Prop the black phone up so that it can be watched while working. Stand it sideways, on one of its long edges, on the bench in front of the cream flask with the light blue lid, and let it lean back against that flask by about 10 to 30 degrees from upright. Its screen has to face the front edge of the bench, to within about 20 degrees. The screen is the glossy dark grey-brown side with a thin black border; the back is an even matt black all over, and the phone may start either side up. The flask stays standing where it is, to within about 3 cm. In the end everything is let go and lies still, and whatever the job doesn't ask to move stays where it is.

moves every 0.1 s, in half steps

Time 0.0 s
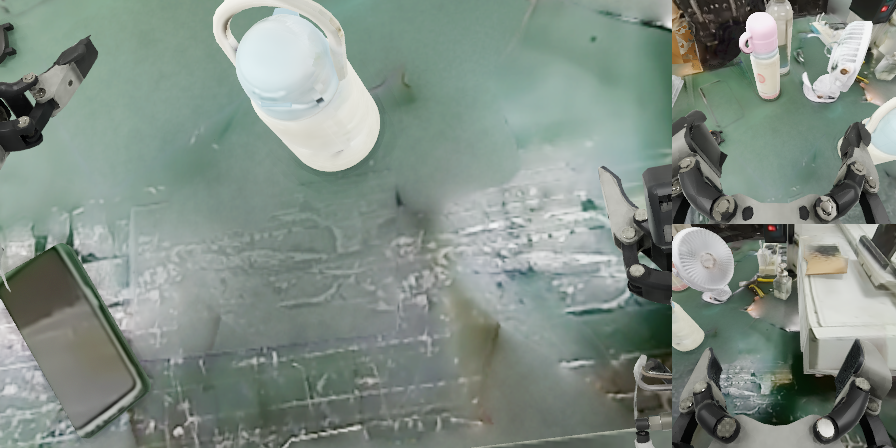C569 R510663302492525596600499509121e527639162 L395662335526526593596499474121e365651198

R492500500494492503500 L498506488500514508500
R484502501489484506500 L496514476497526519500
R484496503489482504492 L487518472496528523500
R484496503489484504492 L491516471496530521500
R484496503489484504490 L491516471498530523500
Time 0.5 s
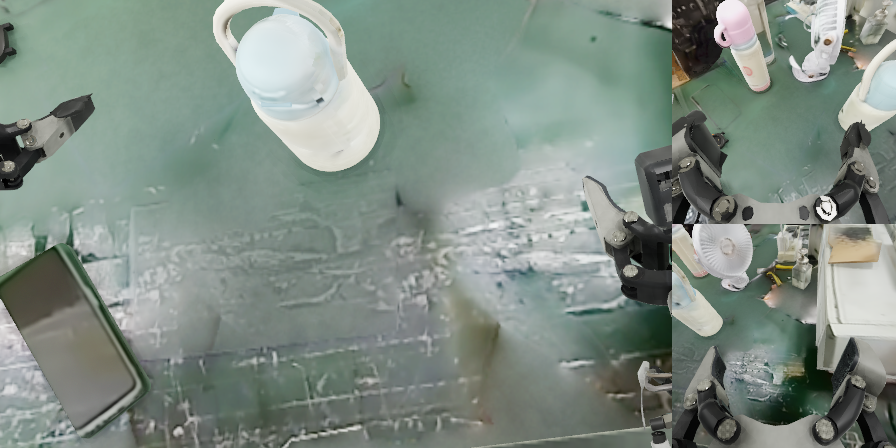C569 R506664301478535591597507522113e532639165 L395665329542533584586513451121e353647198

R484496503491482504494 L489518474498530523500
R485496505491482504493 L489520474496530521495
R487498505489482504495 L487520474496530523495
R487498505489482504493 L489520472496530523495
R487498505489484504495 L489520472496530521500
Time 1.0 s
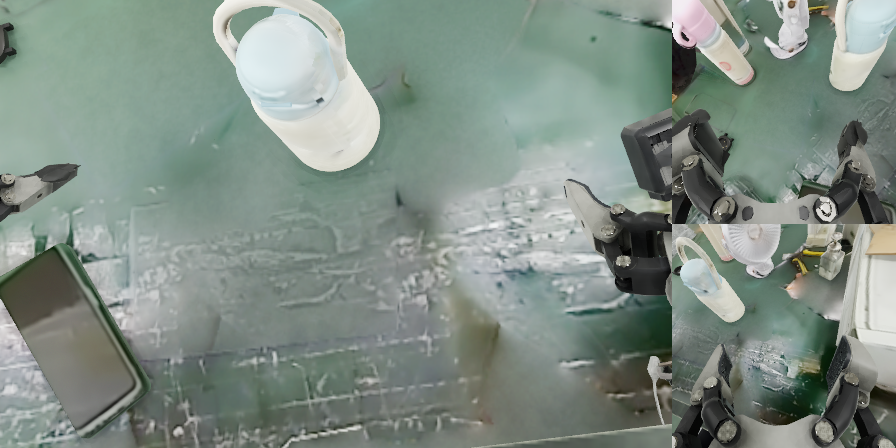C569 R500664301461543581592515536102e539640172 L393669321557546569565526429115e340639201

R486500503489484504493 L489518474498530521500
R486500503489482504495 L489518474498530523500
R487500505489482504493 L489520474496530523500
R487500505489482504495 L489518476496530521500
R485500505489482504493 L491518475498532521500e440438538
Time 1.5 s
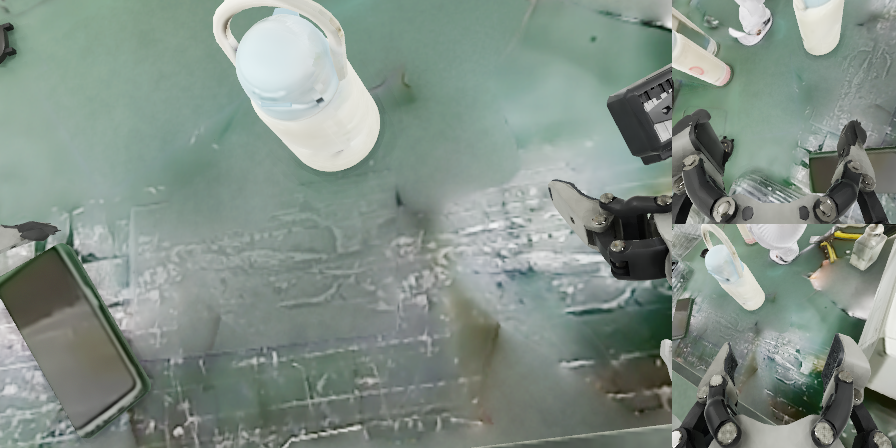C569 R496664301447548570585524548092e546640180 L392674315563558552540533415115e330632205

R484502503489482506495 L491520473498532521500e435428545
R484502503489482506493 L489524472497532525495
R484502503487482505495 L491522471496530523495
R482500503487482505493 L493518473496530521495e464440545
R482502503489482504495 L491520473496530521500e465432551
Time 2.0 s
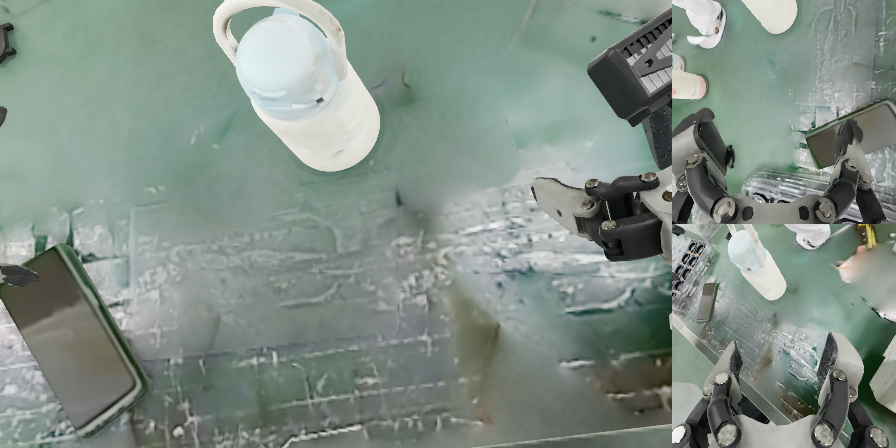C569 R491665301434552554574535557082e552640190 L390678307563570532508535407110e318617216

R484502503489482504493 L487522474498532523500
R484502503487482507495 L491520473496532523500
R484502503489482506493 L493518475496530521500e491470540
R484502503489484504495 L494516477498530521500e491468540
R482502501487484505493 L487520476498532523500
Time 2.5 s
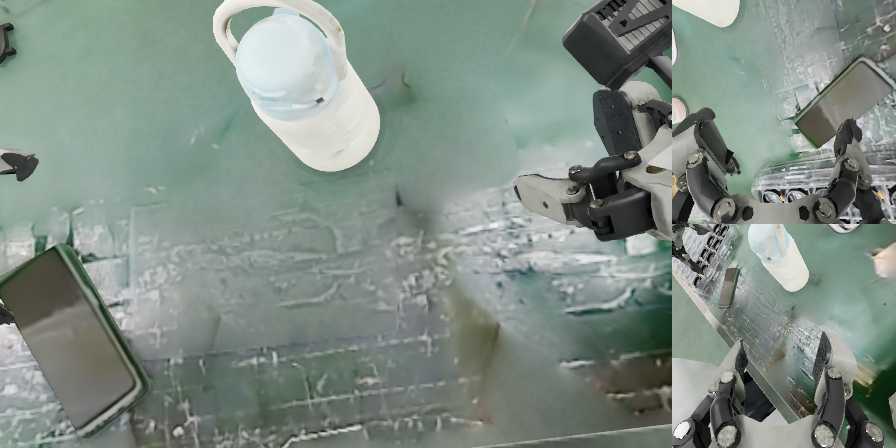C569 R486665301423554534561547564070e555640203 L387684299552584511471530409108e315608227

R482502501487482505495 L492518477498532521500
R482502503489482506493 L494518479497530519495
R483500505489482506495 L492518477498530521495
R482502503487482507493 L490518478496530523495
R482500503489482506495 L490518479498532523500
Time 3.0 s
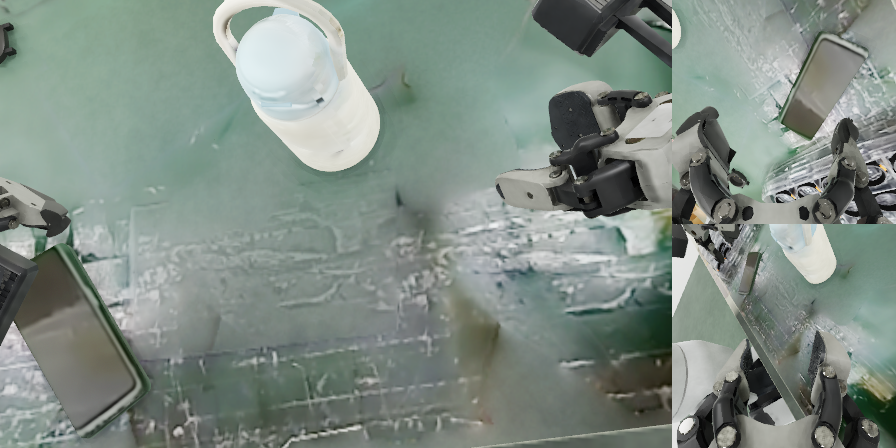C569 R482666301416552514547557567060e554641215 L386690293537593496442520421103e315601238

R482502503489482506492e510482551 L488518482498534523500
R480502504487482507495e512476555 L490518479498532521500
R486506503486484503493 L493518485498530521500
R486504501491486504495 L493518485497528519500
R488500502494488503500e504484534 L493512493501520514500
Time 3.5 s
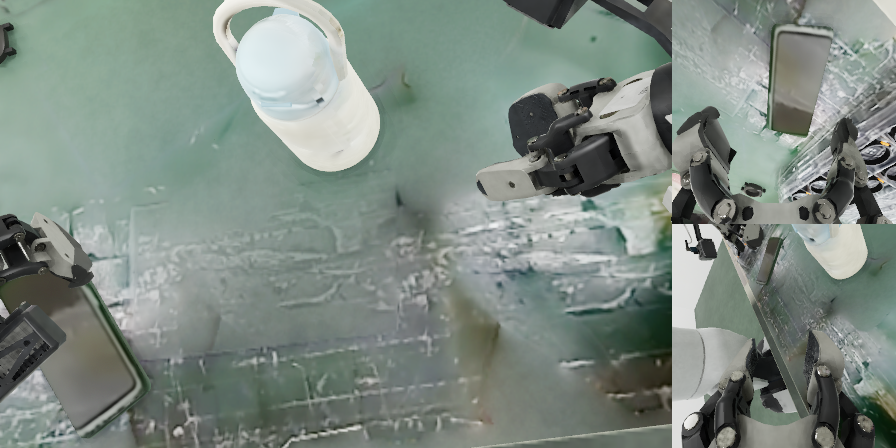C569 R478667300413549498535566567050e553639225 L384695288519597486422507438102e319593252

R492502501494492503495e514474530 L495512495500512508500
R496504501494494501495 L497512496499510506500
R496504501494494501500 L497514494499510506500e515488528
R494502499496492501500 L497514494499508506500e515486528
R494502499496492503500e511476524 L495514497500508508500
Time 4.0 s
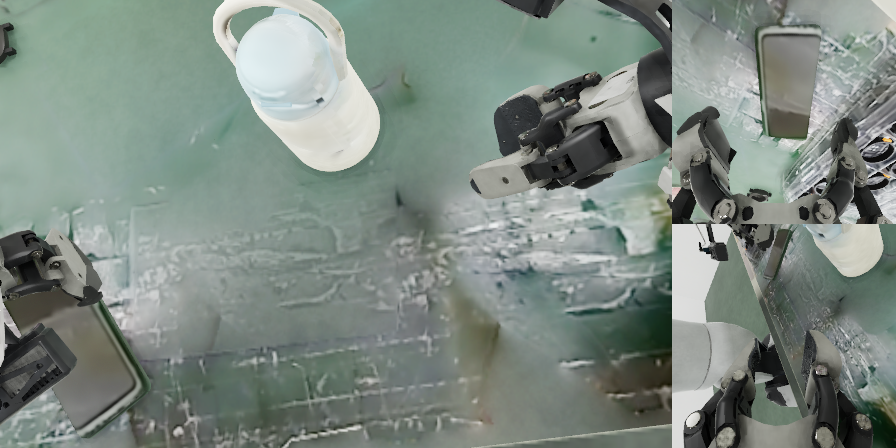C569 R475667300412546489528570566045e554636231 L383698286511598484416501446102e322590258

R494502501496494503500e517470523 L498510498501506506500
R502506502 L498506498
Le506490509
Le506490509
hold
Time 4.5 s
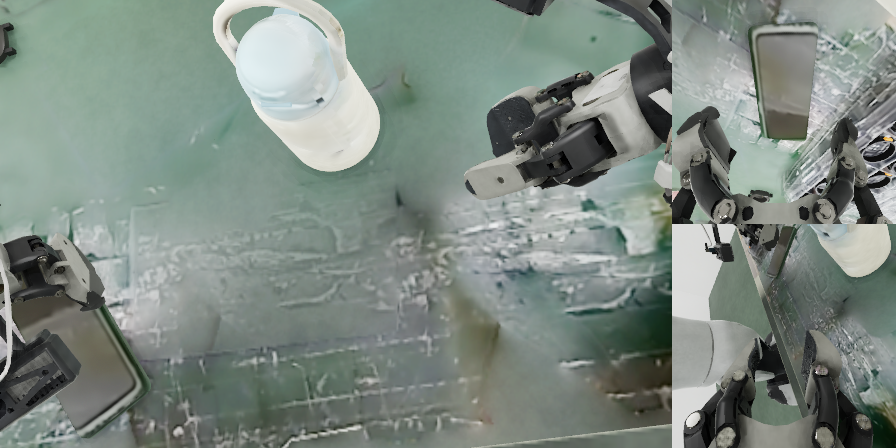C569 R475667300412546486527571565045e556632234 L383699286509598484415499447102e324589260

hold
hold
hold
hold
hold
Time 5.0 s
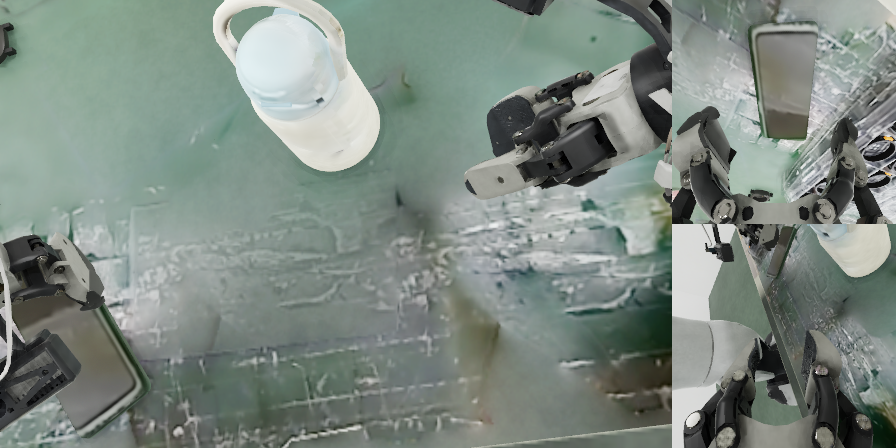C569 R475667300412546486527571565045e556632234 L382699286509598484415499447102e324589260

hold
hold
L498530500
L496558499498498500500
L491548494
L493536495
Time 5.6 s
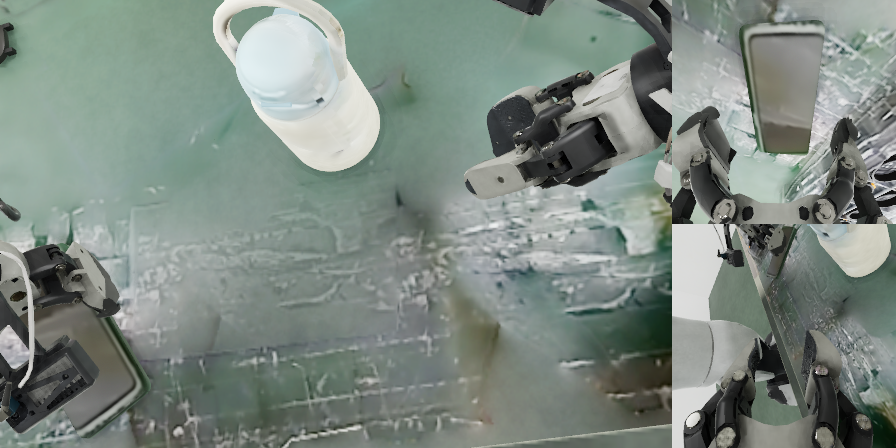C569 R475667300412546486527571565045e556632234 L382706285509598484415499447102e326592263

L496536499e519498523
L493532497e519494525
L490522502
L494514503
L498510500
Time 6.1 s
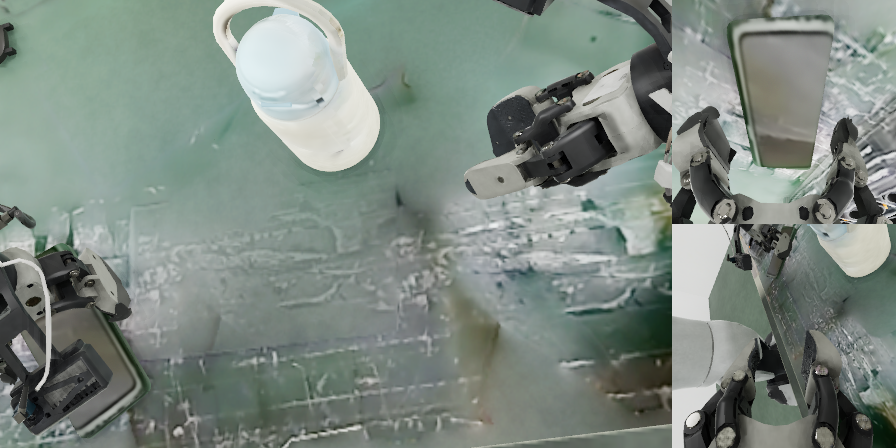C569 R475667300412546486527571565045e556632234 L382713285509598484415499447102e329593267

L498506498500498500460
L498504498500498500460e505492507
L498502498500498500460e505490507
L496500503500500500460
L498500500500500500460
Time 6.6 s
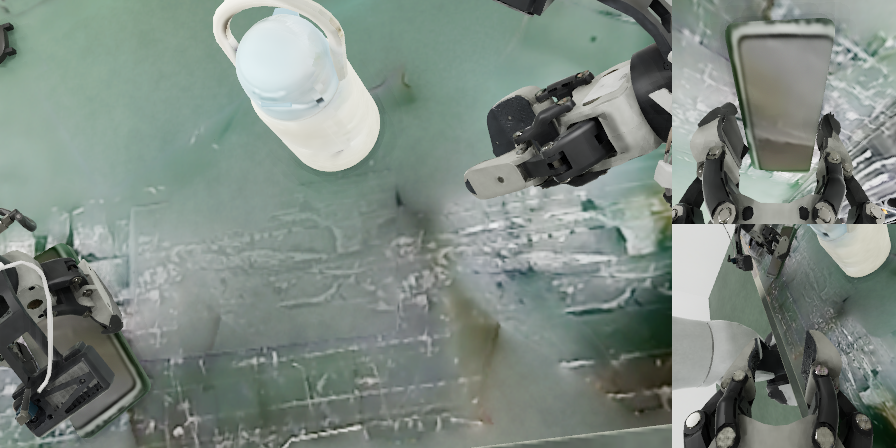C569 R475667300412546486527571565045e556632234 L382713285510598484416499446075e330592268

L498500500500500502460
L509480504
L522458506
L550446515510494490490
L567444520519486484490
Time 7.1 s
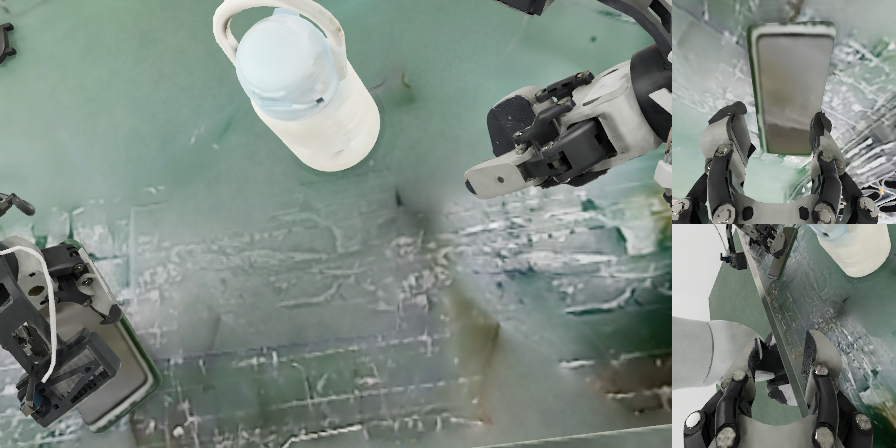C569 R475667300412546486527571565045e556632234 L388706287512599489418504443050e329590266

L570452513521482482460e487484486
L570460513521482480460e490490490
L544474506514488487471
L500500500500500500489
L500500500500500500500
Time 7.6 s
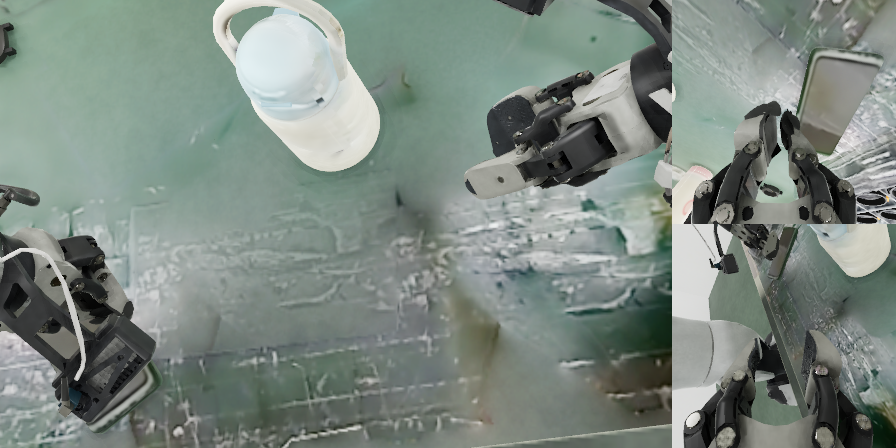C569 R475667300412546486527571565045e556632234 L398700290522598502425518436000e327588264

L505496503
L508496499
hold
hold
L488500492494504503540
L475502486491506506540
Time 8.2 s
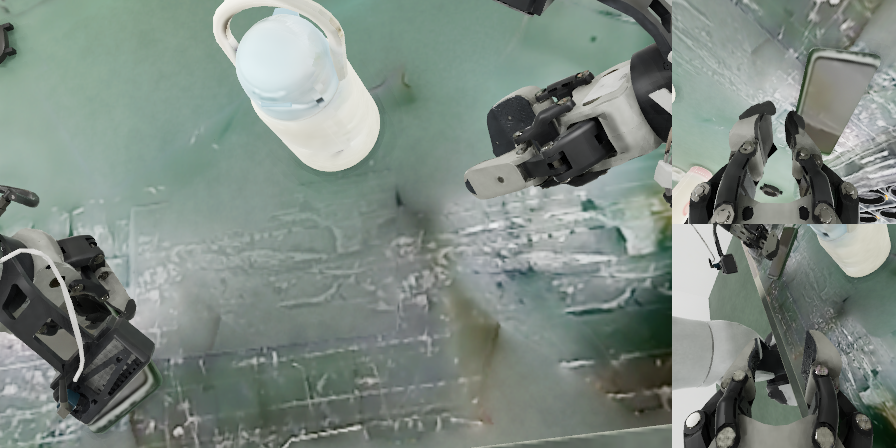C569 R475667300412546486527571565045e556632234 L397699289521598500424517437020e327588264

L463506489489508508540
L461506489488508510540
L475504495493504507540
L483504495495504505540
L482506489493506505525e514480518
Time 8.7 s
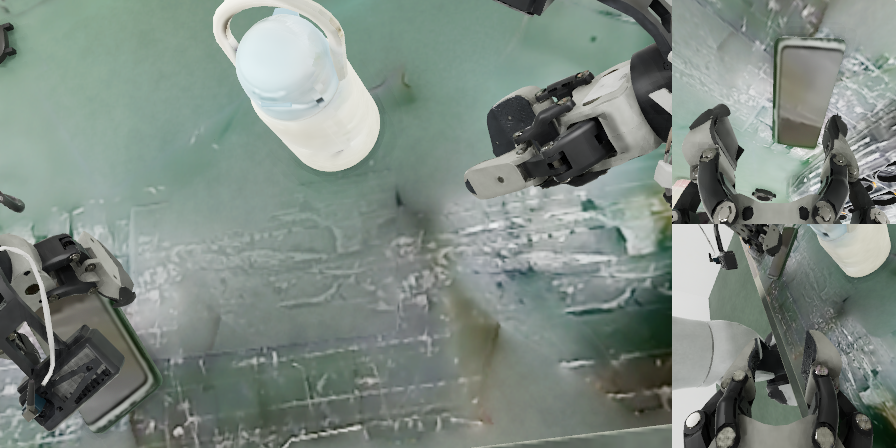C569 R475667300412546486527571565045e556632234 L390701286515598491420507441091e327586264

L480506493493506505511e516476521
L481504497495504505500
L486506499494502503500
L489510494494504503500
L487510496495504505500e521486523
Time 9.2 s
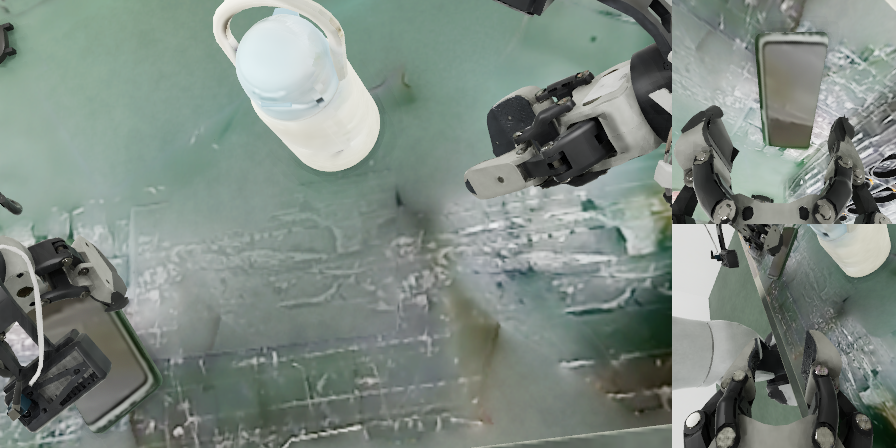C569 R475667300412546486527571565045e556632234 L387702286512598487418502443097e329584267

L489510494495504505500e523482524
L492504501
hold
hold
hold
L497516505
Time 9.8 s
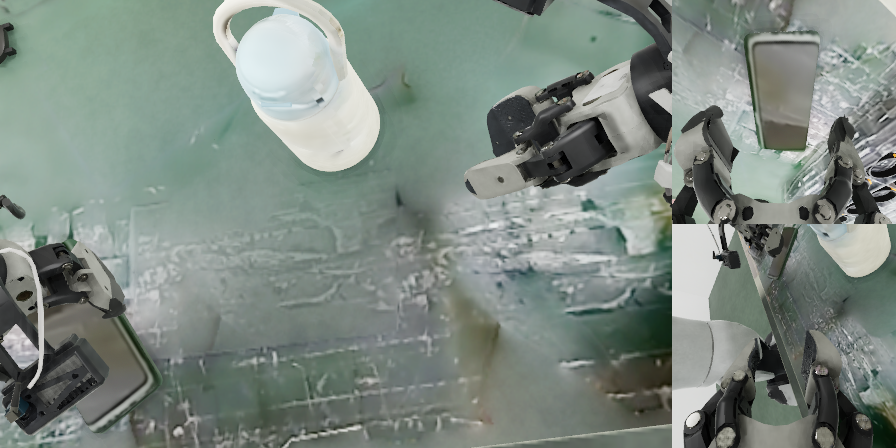C569 R475667300412546486527571565045e556632234 L385703285509598484417499445097e332582270

L495530507
L493534503
L496522499
L496518499
L498518500e514500512
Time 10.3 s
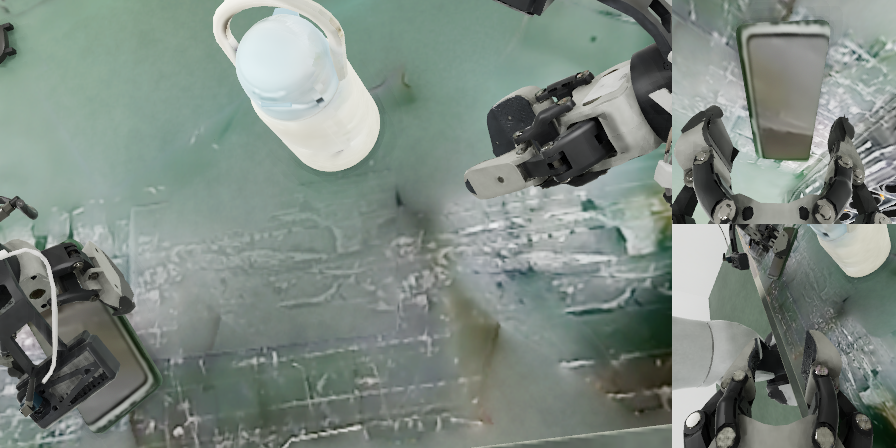C569 R475667300412546486527571565045e556632234 L385710286510598484417500445097e335585273

L498518500e514500512
L496510501
L496510501
L498514498
L500514498
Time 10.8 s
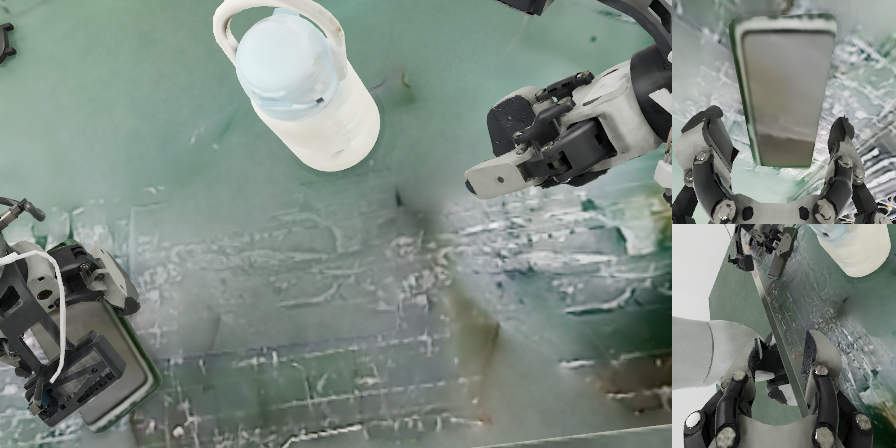C569 R475667300412546486527571565045e556632234 L384713287510598484417499445097e337586274

L500510498
L500506498500500500460
L500502498500500500460
L500500498500500500460
L500500500500500500460
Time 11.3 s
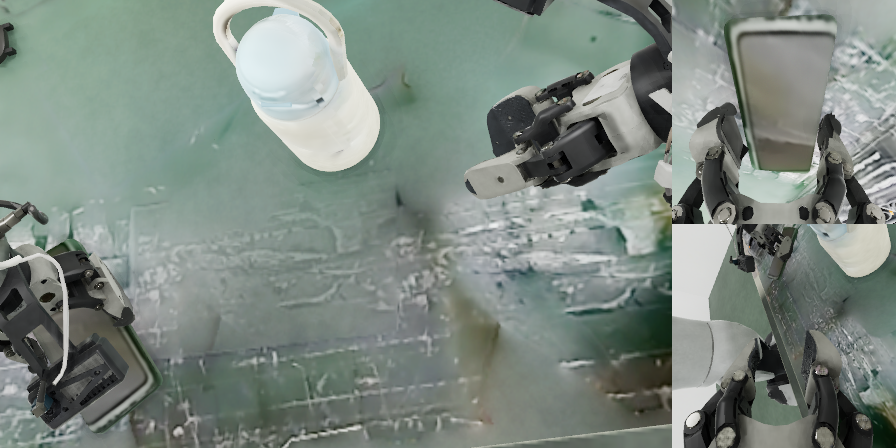C569 R475667300412546486527571565045e556632234 L384714286509598484417499445076e337587275

L500500500500500500460
L500500500500500500460
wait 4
L504488501
L506474501
L522458506502498498490
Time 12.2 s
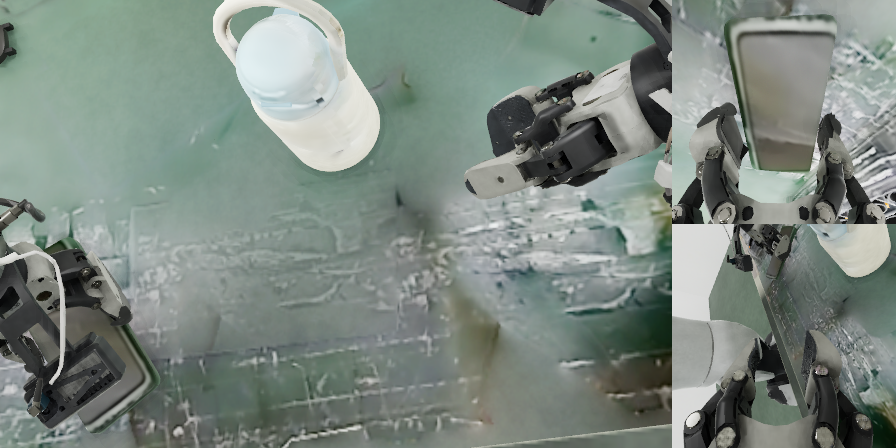C569 R475667300412546486527571565045e556632234 L385711286509598484417499444076e336585274

L537448511504498497490
L554448514514490489490
L562450517523482481490
L563456511521480480490
L566460514521482480490
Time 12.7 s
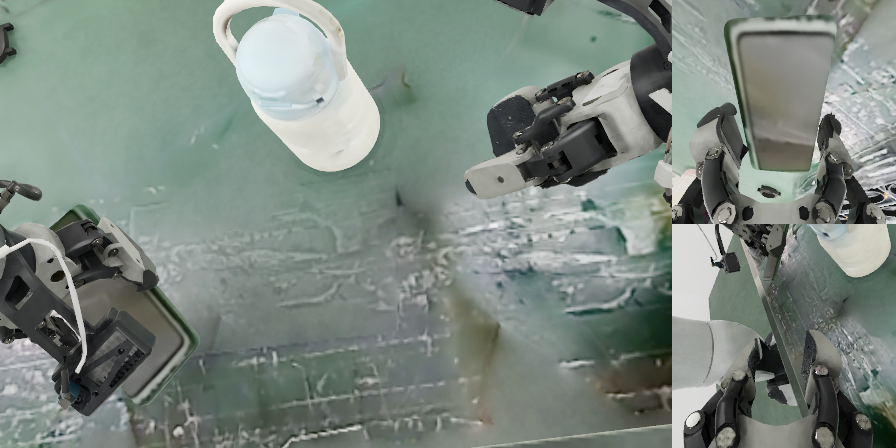C569 R475667300412546486527571565045e556632234 L399699291522598501426518435076e331582270

L542474508514490487490
L543478504512488488490
L557472512519482484490
L543478504512490488490
L543482500512490488490
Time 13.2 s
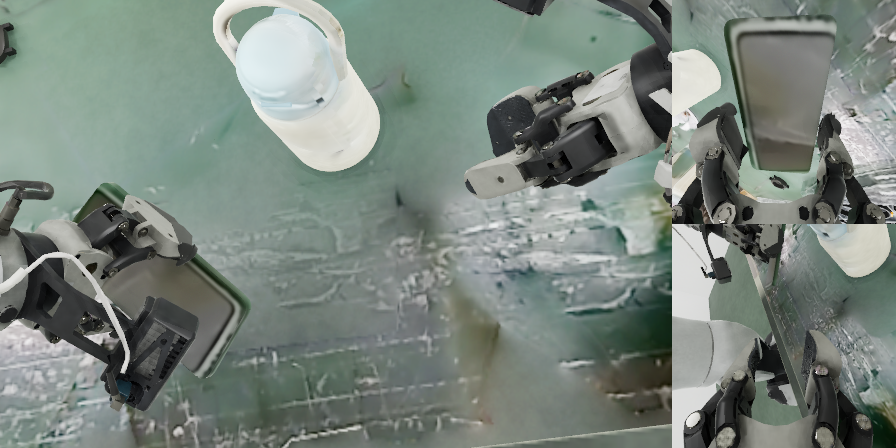C569 R475667300412546486527571565045e556632234 L410693294532593518437535431076e330584268

L557476512519482484490
L547482501512490488490
L547482501512490488490
L558476514519482484490
L549482501512490488490e512530508
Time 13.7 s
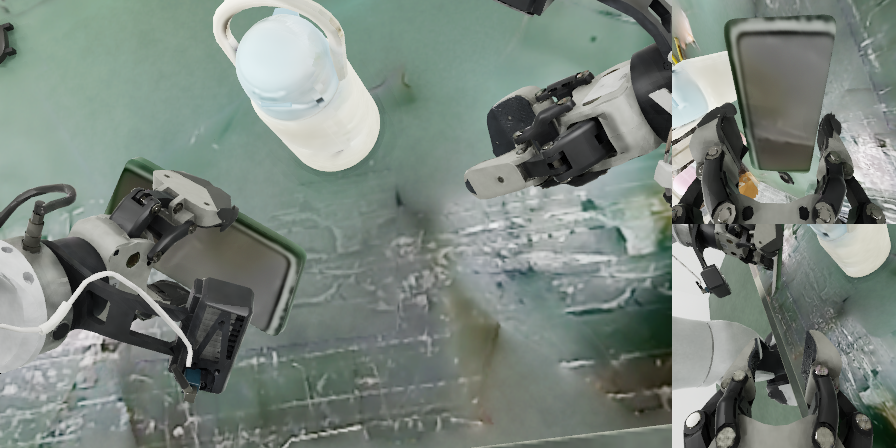C569 R475667300412546486527571565045e556632234 L421688298538585537451552430076e333589271

L542488498510494488490e512532508
L544486508514488487490
L547486503512490488490
L532490498507496493490
L522492500505496495490
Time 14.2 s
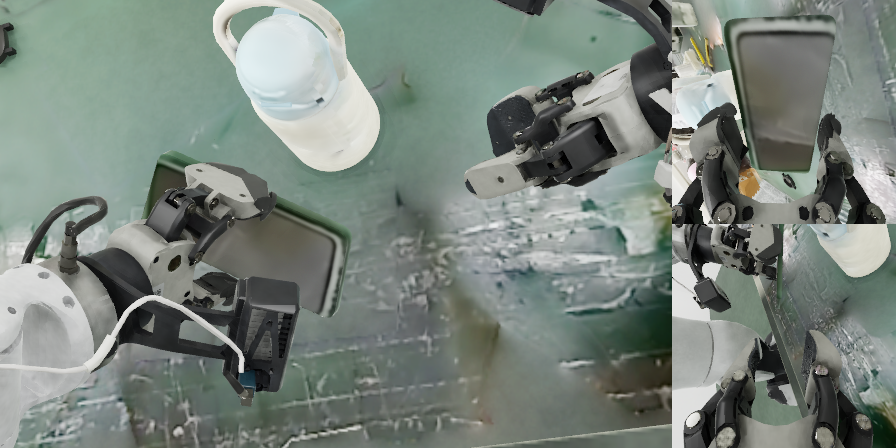C569 R475667300412546486527571565045e556632234 L431685299542577547462562432076e337595274

L523492504507494495490
L525492501507494495490
L521494502505496495490
L519494503503496495490
L515494505503496495490
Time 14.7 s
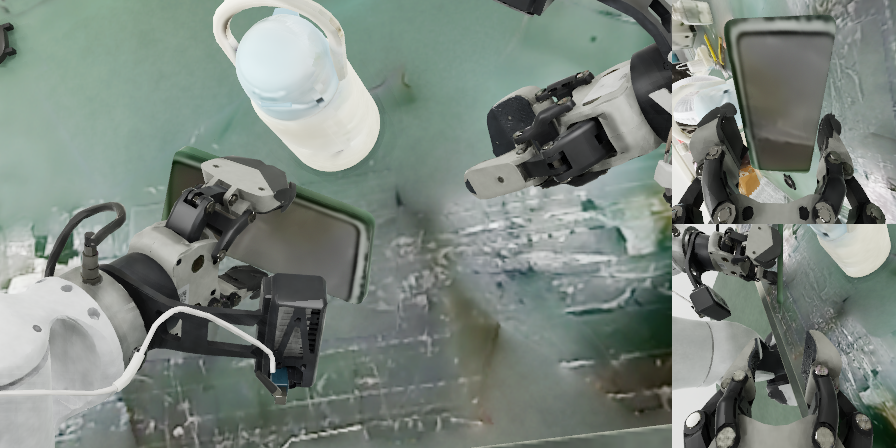C569 R475667300412546486527571565045e556632234 L436683299543573554469568434076e341599276

L515494505505498495490
L515496505506496497490
L511498502
L506498499e500510498
Le495506495
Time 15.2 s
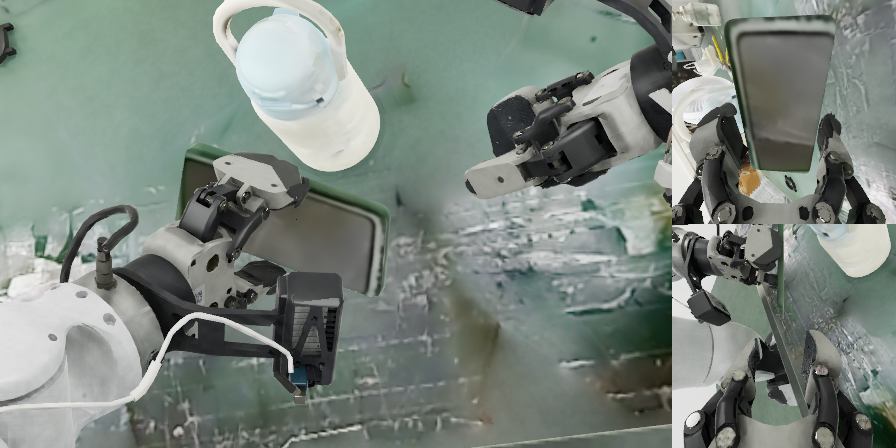C569 R475667300412546486527571565045e556632234 L438683300544570556471570435076e343601277

hold
hold
hold
R475514497 L500498502
R448528494 L501500504
R444528486498500502500
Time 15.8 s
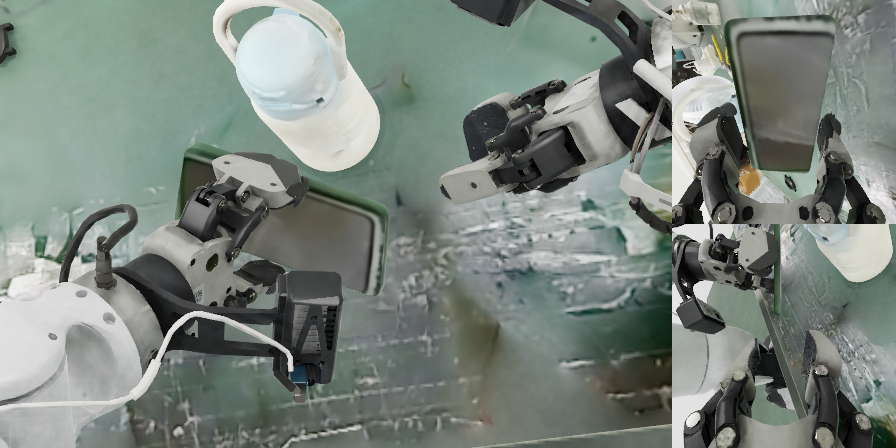C569 R469671300412546487527571565045e554634235 L438683300543570556471570435076e343602277

R444526486498500502495e489510504
R441532487500500500495e483512509
R444528486
R447522490
R445526490
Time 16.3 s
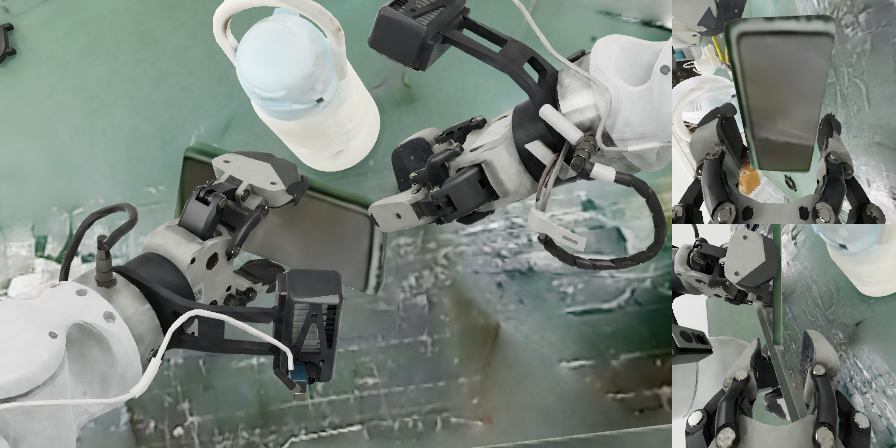C569 R456677298412546488527570566040e549638236 L438683300543570556471570435076e343602277

R453524488
R466520490
R483512495498500500461
R491504496498500500461
R498502498500500500475
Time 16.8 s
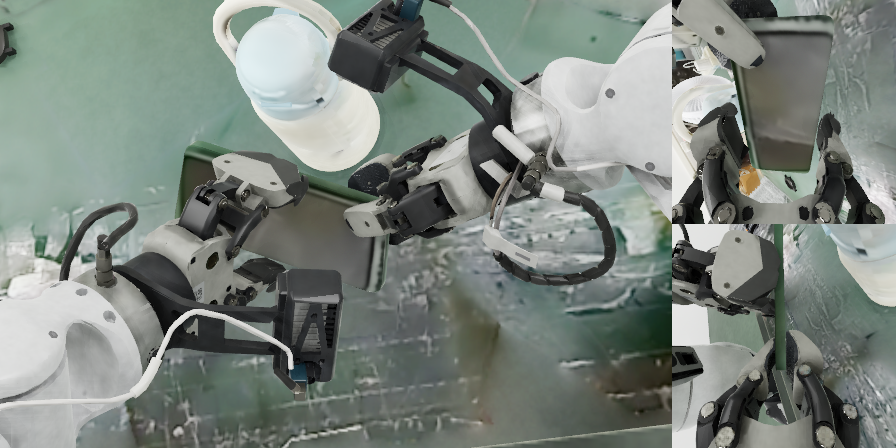C569 R450680297412545488527571565010e546640237 L438683300543570556471570435075e343602277

R498502498500500500492 L500500500500500500460
R498502498500500500492 L500498500500500500460
R498502498500500500492 L500498500500500500460
L500498498502500500526
L500496498502500500526
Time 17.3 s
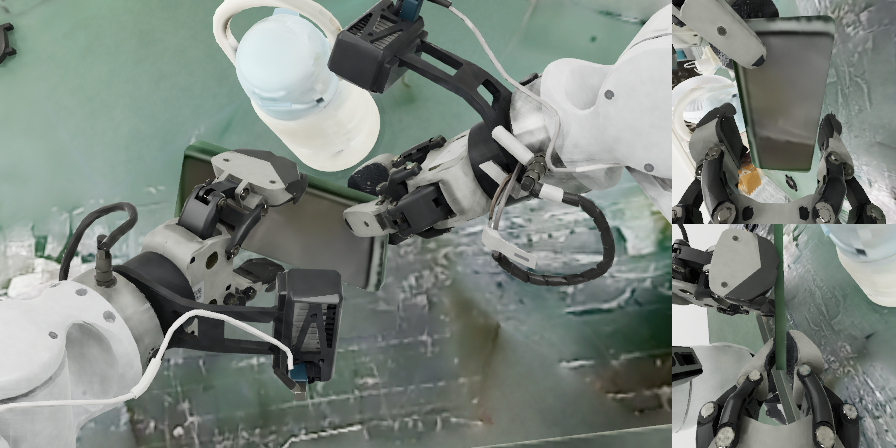C569 R450680297412545488527571565010e546640237 L438683301543570557471570435077e343602277

L485480486500500500523
L471466477498500500506
R509504502508494499492 L453462487495508493500
R518512507518488497492 L443462499493518485500
R518512511517490495492 L439468511495514487500
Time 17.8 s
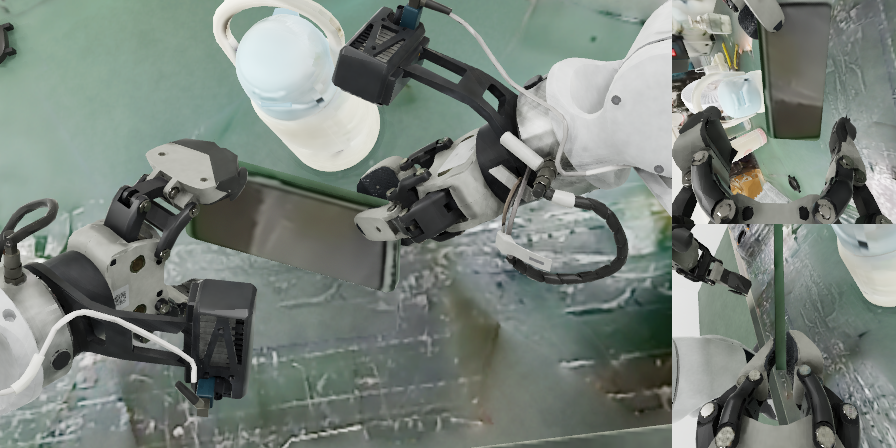C569 R452683297413548486525565572010e546640238 L430674298554568550471571436100e329593265

R519512513517490495492 L439474520493514487500
R519512513522488496492 L439478524491516485500
R517512513518490497492 L439484532495510487500
R519512515519488494492 L463494521499504494500
R523516516525484493492 L483502507
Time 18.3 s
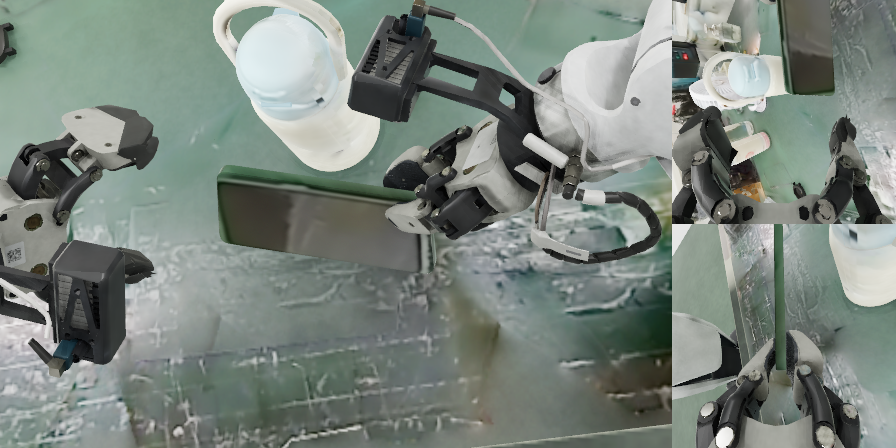C569 R457687299418555485518550585010e546640239 L420669302566563541471571436100e317586249

R514508512518490497492 L496502499
R510508512514492497492 L498502498
R513510514518490497492 L498504498
R513510516518490497492 L498504498
R507502513510494500492 L498502498
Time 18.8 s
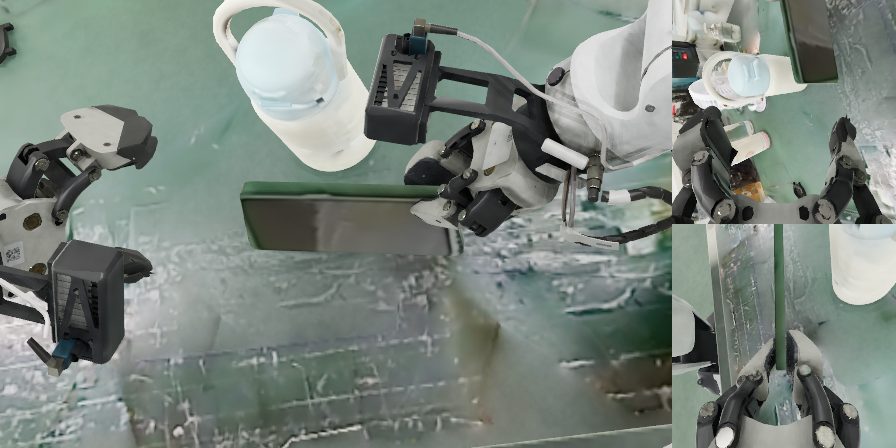C569 R460691301421560485511537592010e545640240 L420669302566564540471571436100e317586249

R504502511508496500492
R505504513512496498492
R505506513512494498492
R504506509512492500492e504490511
R506506511512494500492e513480514
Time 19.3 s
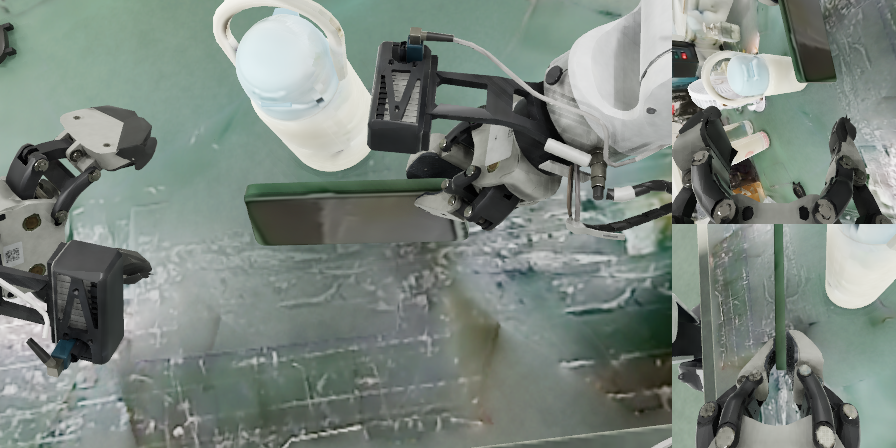C569 R461692303422561487507529596010e544640241 L420669302566564540471571436100e317586249

R507504507506496497492
R505500503
R503498504
R503498504
R501498504
R501496504
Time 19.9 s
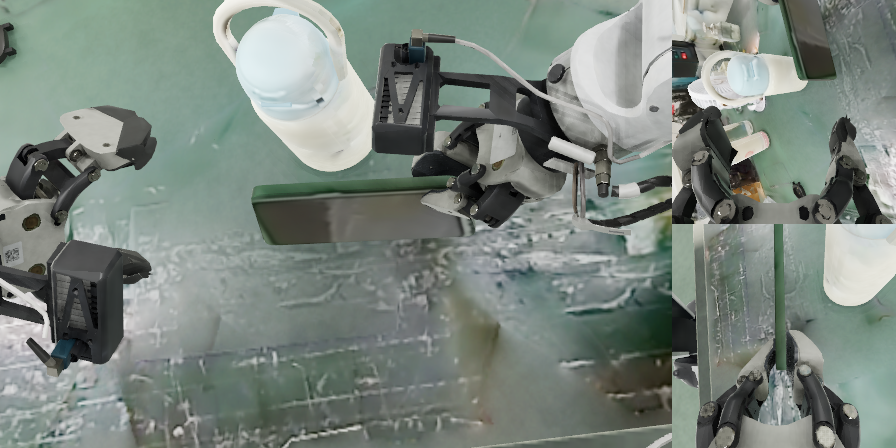C569 R462693304423563487505526596010e545637243 L420669302566564540471571436100e317586249

hold
hold
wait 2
R490512514500500502492
R482522524
R484524523502500500492
